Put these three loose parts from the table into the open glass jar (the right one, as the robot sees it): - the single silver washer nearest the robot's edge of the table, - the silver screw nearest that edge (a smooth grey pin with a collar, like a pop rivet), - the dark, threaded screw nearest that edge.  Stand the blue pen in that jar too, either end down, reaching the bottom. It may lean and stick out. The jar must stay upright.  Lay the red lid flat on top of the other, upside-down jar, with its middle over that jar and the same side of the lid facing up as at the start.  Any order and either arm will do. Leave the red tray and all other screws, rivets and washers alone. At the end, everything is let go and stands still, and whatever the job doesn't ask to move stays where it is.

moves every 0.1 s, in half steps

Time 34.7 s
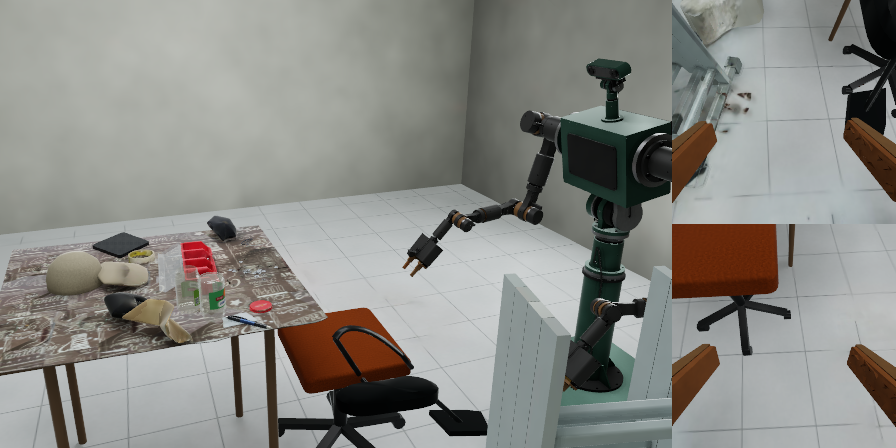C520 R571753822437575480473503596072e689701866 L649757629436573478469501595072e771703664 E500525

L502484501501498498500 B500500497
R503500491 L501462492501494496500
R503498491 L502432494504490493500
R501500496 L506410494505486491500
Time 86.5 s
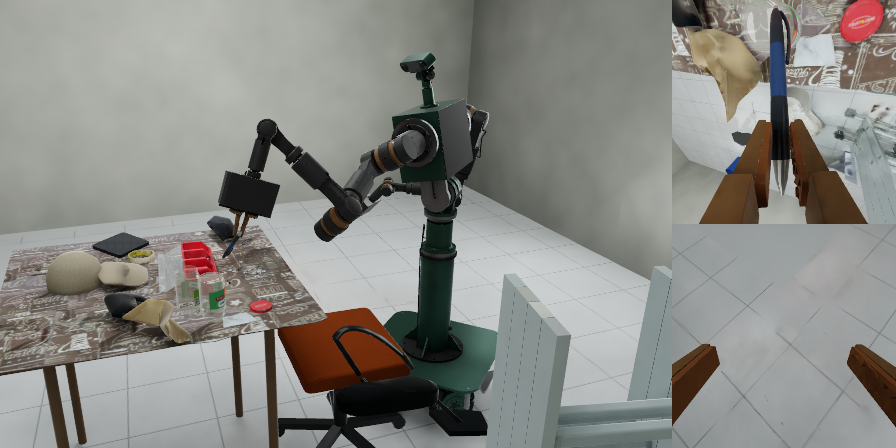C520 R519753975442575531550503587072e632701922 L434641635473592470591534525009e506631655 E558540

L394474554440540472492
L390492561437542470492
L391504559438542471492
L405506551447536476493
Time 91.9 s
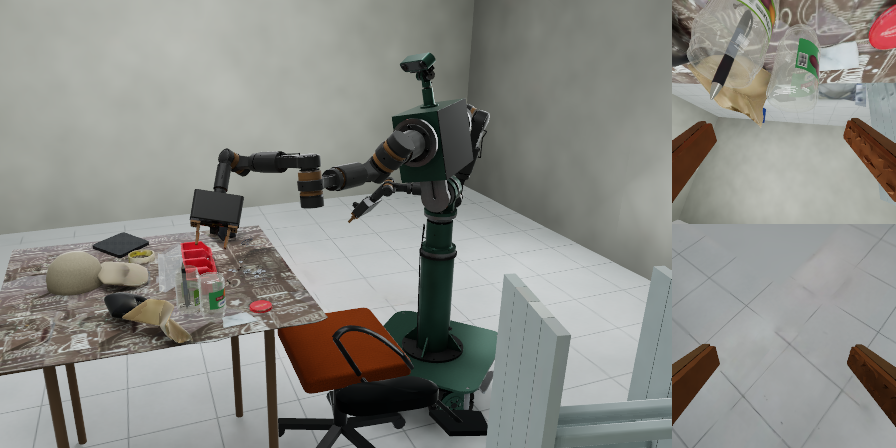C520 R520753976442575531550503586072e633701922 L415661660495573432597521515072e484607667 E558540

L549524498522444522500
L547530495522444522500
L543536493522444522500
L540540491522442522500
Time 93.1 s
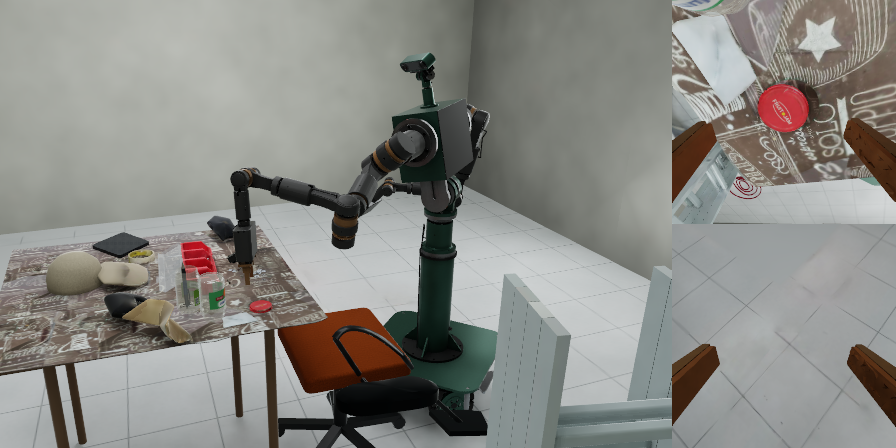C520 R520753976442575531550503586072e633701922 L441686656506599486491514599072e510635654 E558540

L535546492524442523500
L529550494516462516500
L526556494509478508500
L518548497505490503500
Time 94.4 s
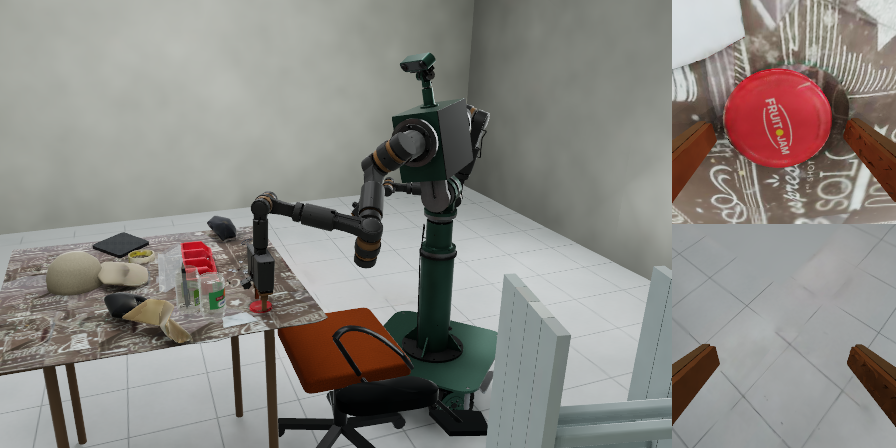C520 R519753976442575531550503587072e632701922 L448703654496600498464501593072e525650655 E558540

L500514500
L500510500
L500504500
hold
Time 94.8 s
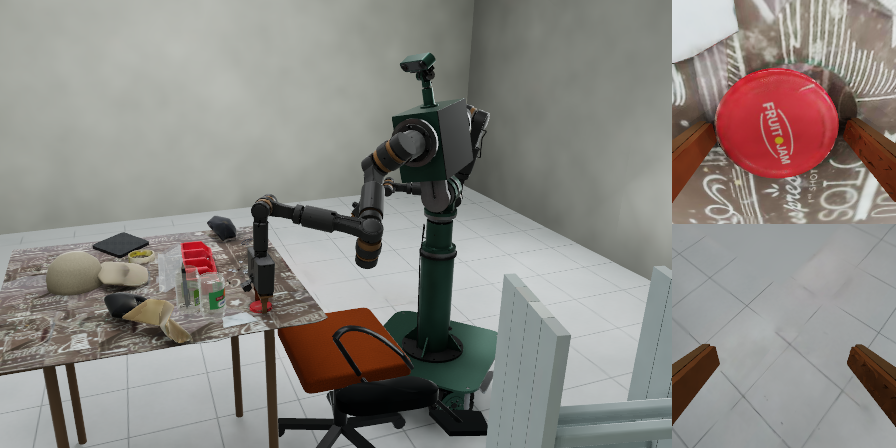C520 R519753976442575531550503587072e632701922 L448705654496600498465501593072e525650655 E558540

hold
hold
L500500500500500500468
L500500500500500500468
L500500500500500500477
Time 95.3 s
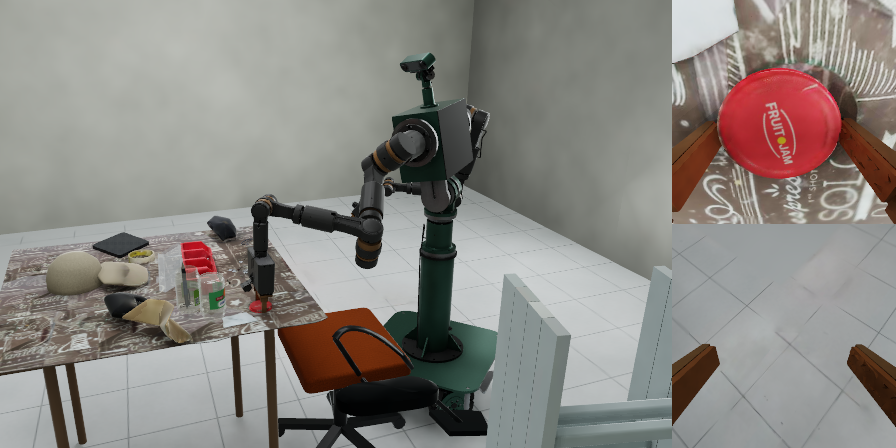C520 R519753976442575531550503587072e632701922 L448705654496600498465501593064e525650655 E558540

L500500500500500500477
L500500500500500500477
hold
L500486500
L500470500
L492446498
L487424495
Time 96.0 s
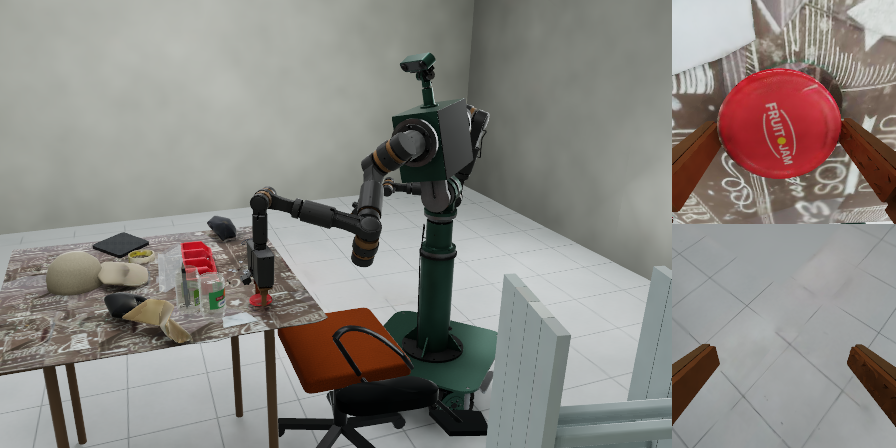C520 R519753976442575531550503587072e632701922 L448697653497600497464502593064e522648655 E558540

L473404491
L461392487
L449394484
L441398482
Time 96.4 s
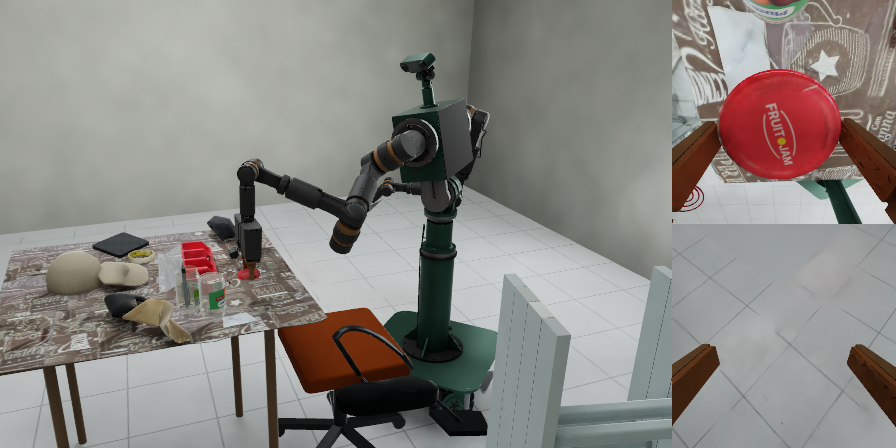C520 R519753976442575531550503587072e632701922 L439675650497600497464501593064e510637655 E558540

L426428473
L412456465
L419484464
L429502468
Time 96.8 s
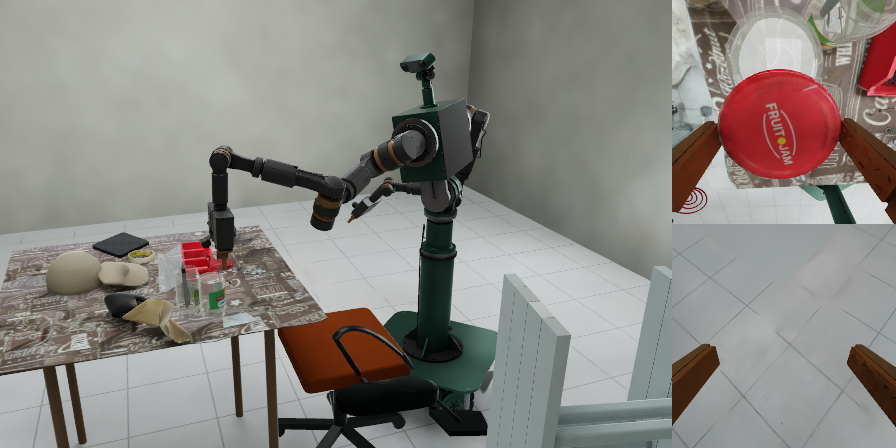C520 R519753976442575531550503587072e632701922 L422668643496600498465501594064e497620658 E558540

L453508477
L471504483
L485500494
hold
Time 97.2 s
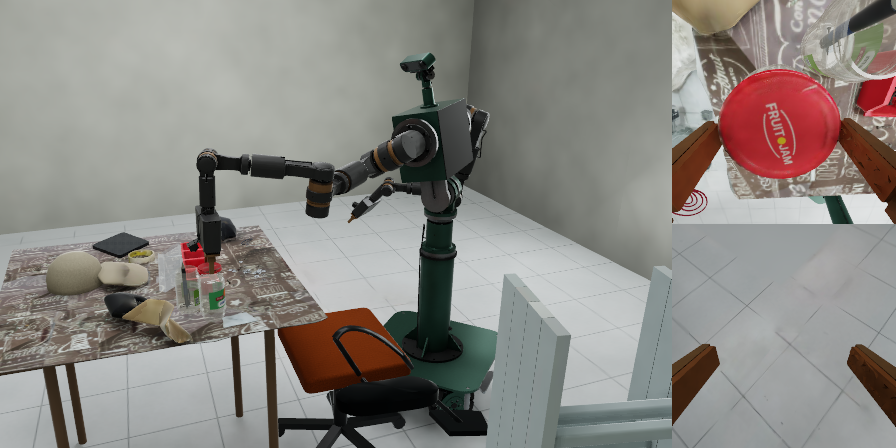C520 R519753976442575531550503587072e632701922 L416668640496600497464501593064e492611661 E558540

hold
hold
L501510498
L504520498
L504520500
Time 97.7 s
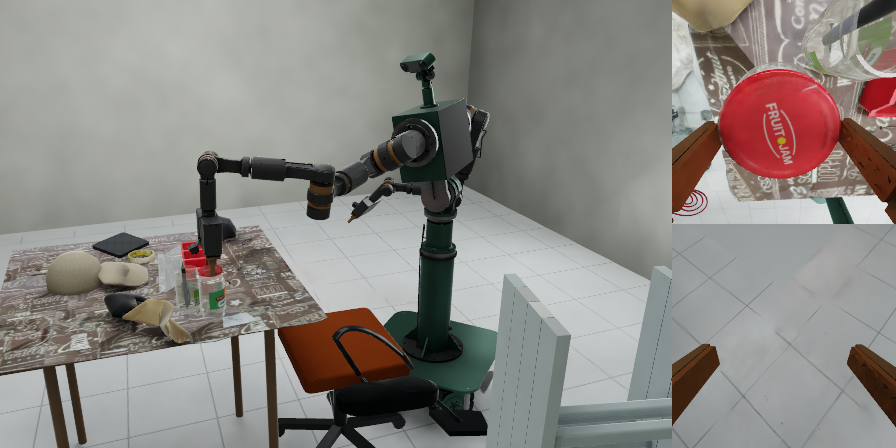C520 R519753976442575531550503587072e632701922 L416671640496600498465501594064e492613660 E558540

L503518499
L501512498
L500508500
hold
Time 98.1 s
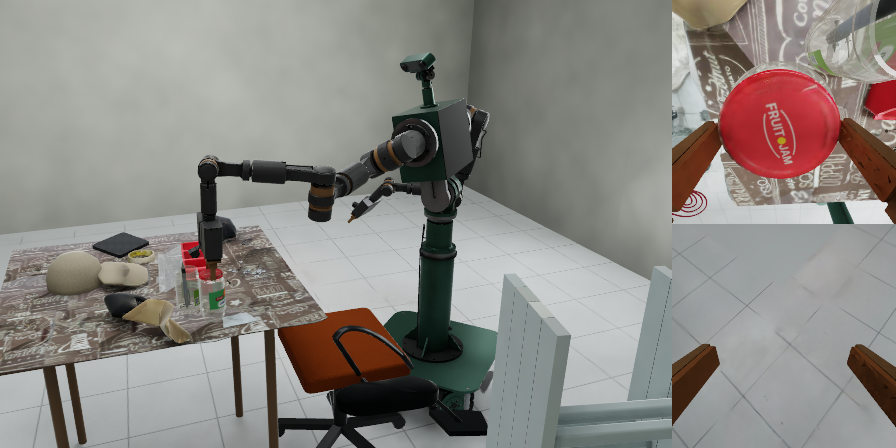C520 R519753976442575531550503587072e632701922 L417673640496600497465501593064e493614660 E558540

hold
hold
hold
L502500501501500498514
L500500500501500498510
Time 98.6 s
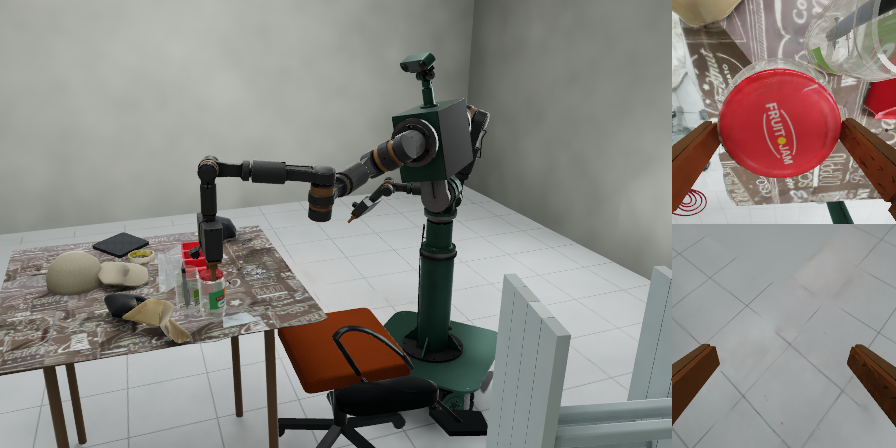C520 R519753976442575531550503587072e632701922 L417674640497600498464501593070e493614660 E558540

L500480500500500500506
L500462500
L512452511
L529444522
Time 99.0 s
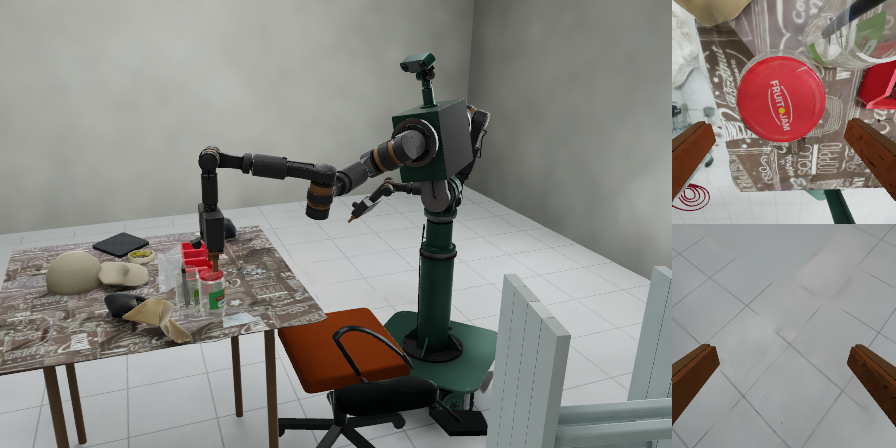C520 R519753976442575531550503587072e632701922 L419665641498600497465502593073e493614660 E558540

L529464526
L530486524
L517496514
L501500505
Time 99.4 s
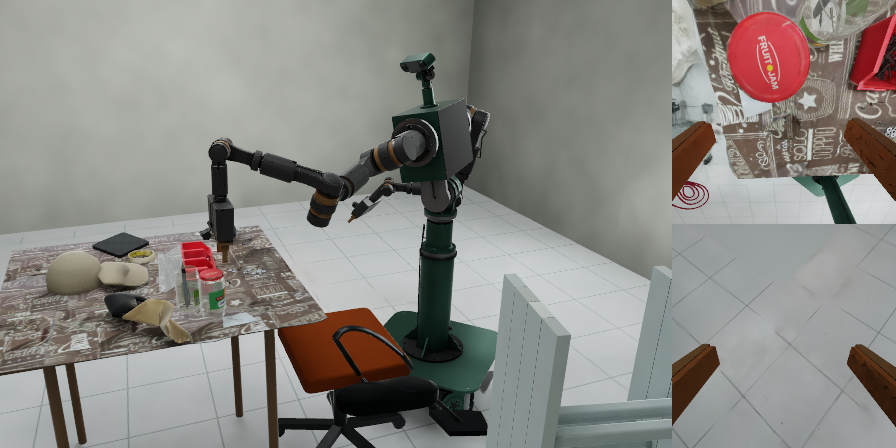C520 R519753976442575531550503587072e632701922 L424662645497600498465501594073e496619658 E558540

hold
hold
hold
hold
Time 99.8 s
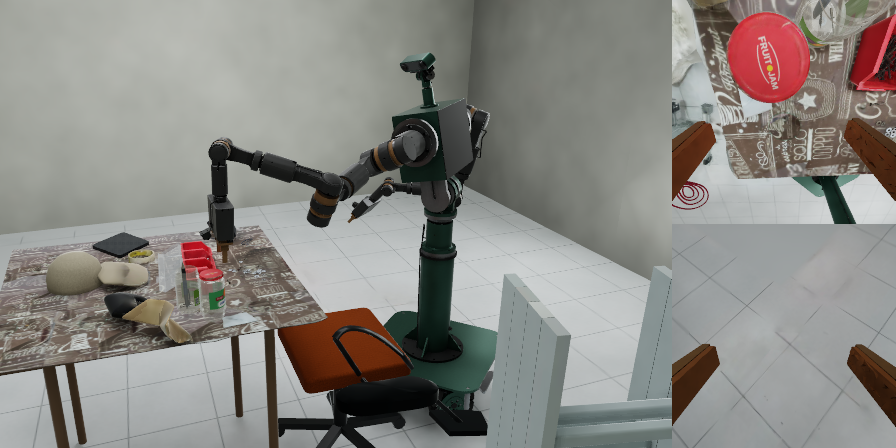C520 R519753976442575531550503587072e632701922 L424662645497600498465501594073e496619658 E558540

hold
hold
hold
hold
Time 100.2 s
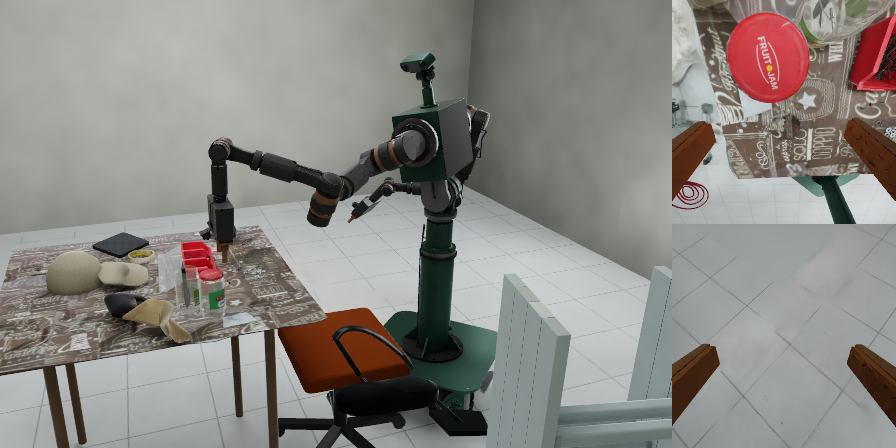C520 R519753976442575531550503587072e632701922 L424662645497600498465501594073e496619658 E558540

hold
hold
hold
hold
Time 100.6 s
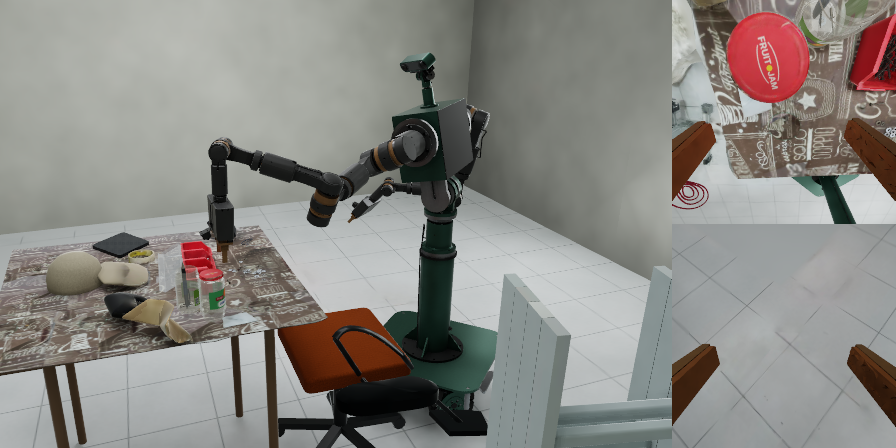C520 R519753976442575531550503587072e632701922 L424662645497600498465501594073e496619658 E558540

done
